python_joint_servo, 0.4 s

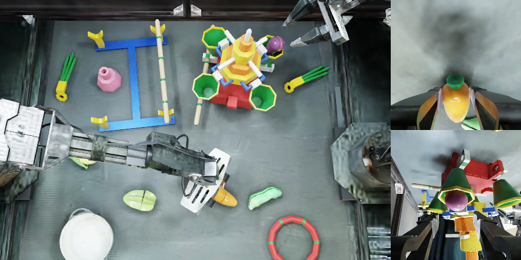R joints -81 3 27 55 76 -114, 281 -246 165, -20 76 -62, -97 -23 3, 44. L joints -4 37 -10 -9 51 -149, -75 -75 17, -14 -21 -97, 85 -52 -1, 33. Camera -151 -21 908, 26 0 -97, 0 -100 0
right.servo_j([-1.414, 0.045, 0.470, 0.960, 1.324, -1.993])
right.gripper.move(0.044)
left.servo_j([-0.073, 0.639, -0.180, -0.151, 0.887, -2.604])
left.gripper.move(0.033)

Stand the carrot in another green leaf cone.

left.servo_j([-0.074, 0.613, -0.201, -0.146, 0.936, -2.613])
left.gripper.move(0.000)
